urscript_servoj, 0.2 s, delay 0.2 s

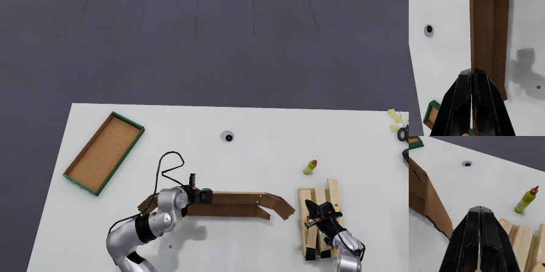R joints 7 -53 -41 -25 40 61 43, 284 -264 193, 81 38 -44, 43 -90 0, 0. L joints -82 59 -47 -24 -10 67 -80, 303 75 239, 35 -33 -88, -93 2 -38, 2. Camera 42 37 1137, 45 2 -89, 1 -100 -2
servoj([0.1286, -0.9303, -0.7147, -0.4402, 0.7056, 1.0610, 0.7584]) # right
rq_move(255) # right
servoj([-1.4368, 1.0223, -0.8187, -0.4243, -0.1715, 1.1643, -1.3887]) # left
rq_move(248) # left

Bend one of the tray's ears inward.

servoj([-1.4397, 1.0243, -0.7984, -0.4199, -0.1705, 1.1586, -1.3840]) # left
rq_move(255) # left
